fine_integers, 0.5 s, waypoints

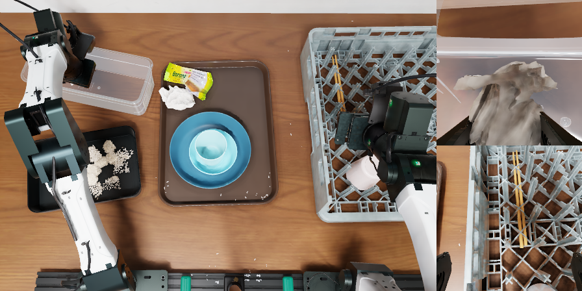R 339 -263 197, 69 -2 -73, -4 -100 -1, 91. L 531 414 38, 29 9 -95, -22 -96 -16, 42. Camera 28 34 907, 33 1 -94, 1 -100 -1
33890,-26343,19715,29145,-562,11559,9124,53138,41407,3787,-29598,3590,-4235,4226

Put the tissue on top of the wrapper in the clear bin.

34069,-26350,20089,29085,-559,11701,9154,53245,41512,4196,-29462,3553,-4433,0
